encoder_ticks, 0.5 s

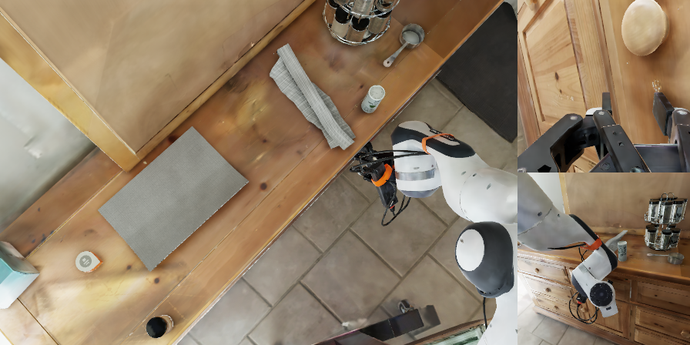R joints -36 55 17 -106 69 151 -23, 612 -105 -200, 43 54 -73, 78 19 60, 42. Camera 356 275 1160, 23 -8 -97, -31 -95 0
1644,2674,2241,847,2835,3761,1790,42

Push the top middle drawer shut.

1685,2724,2247,936,2815,3765,1847,42
